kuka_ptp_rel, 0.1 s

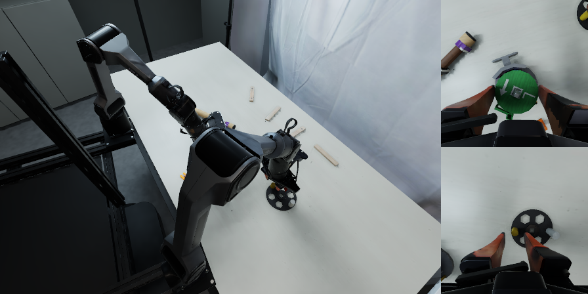R joints 12 110 -65 1 43 7, 360 -229 47, 14 1 -99, 6 -100 -1, 34. L joints -50 107 -63 17 37 -53, 241 -4 61, 31 -9 -95, -31 -95 -1, 82. Camera 14 -423 688, 33 51 -79, 84 -54 1

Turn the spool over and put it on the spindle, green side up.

R: GRIP(32.9)
L: PTP_REL {A1 0.01, A2 -0.07, A3 -0.08, A4 -0.05, A5 0.14, A6 0.09}
L: GRIP(41.1)
